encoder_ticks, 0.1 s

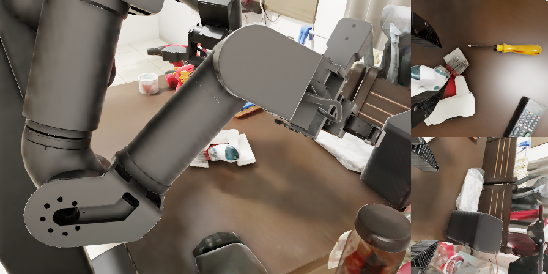R joints 22 -12 -30 -153 1 72 45, 374 -329 273, 78 23 -58, 26 -96 -3, 105. L joints -75 18 -100 -96 -41 -65 -67, 267 15 132, -4 5 -100, 85 52 0, 72. Camera -109 -639 598, 41 71 -56, 86 -50 -1
2298,1915,1709,307,2056,2866,2565,105,1199,2251,915,960,1578,1309,1290,72

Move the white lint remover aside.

2298,1915,1709,307,2056,2866,2565,105,1185,2220,930,1006,1574,1293,1309,72
